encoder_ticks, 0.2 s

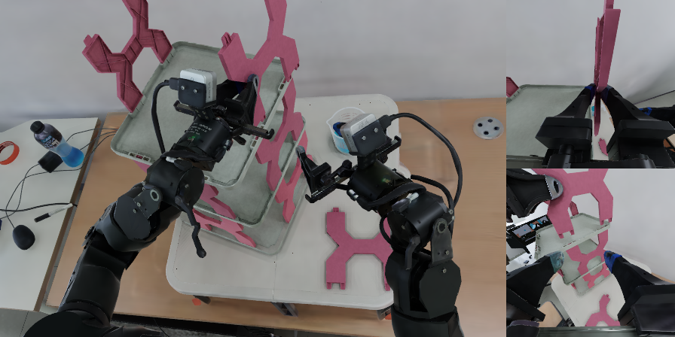R joints 18 32 9 112 70 21 -57, 354 -113 405, 70 70 -14, 68 -71 -20, 65. L joints -60 -16 45 111 -30 41 57, 409 -19 489, 93 -36 -8, -35 -93 7, 8. Camera -3 -203 993, 44 27 -86, 14 -96 -23
2252,2416,2155,3324,2850,2283,1397,65,1360,1871,2558,3307,1709,2515,2697,8

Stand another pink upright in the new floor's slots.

2281,2408,2149,3308,2845,2296,1368,66,1357,1874,2586,3327,1760,2545,2708,0
